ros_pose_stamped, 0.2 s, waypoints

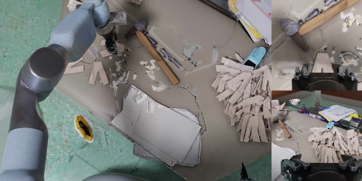R 298 -340 240, 78 20 -59, 27 -96 2, 103. L 643 221 11, 5 -17 -98, -96 -29 0, 62. Camera 120 0 1303, 27 7 -96, 26 -97 0
right_pose: {position: {x: 0.2980, y: -0.3399, z: 0.2401}, orientation: {x: -0.882, y: -0.126, z: -0.452, w: 0.051}}
right_gripper: {position: 0.1034}
left_pose: {position: {x: 0.6430, y: 0.2209, z: 0.0113}, orientation: {x: 0.800, y: -0.594, z: 0.072, w: 0.052}}
left_gripper: {position: 0.0618}

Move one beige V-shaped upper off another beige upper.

left_pose: {position: {x: 0.6430, y: 0.2208, z: 0.0109}, orientation: {x: 0.802, y: -0.592, z: 0.065, w: 0.051}}
left_gripper: {position: 0.0602}
